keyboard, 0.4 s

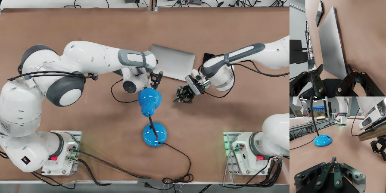R 166 987 300, -73 54 -41, -48 1 88, 0. L 42 999 523, 37 67 64, -34 74 -58, 84. Camera 1036, -2 95 32, 100 2 0

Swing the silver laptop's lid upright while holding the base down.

R> d32 r1 w32 e5
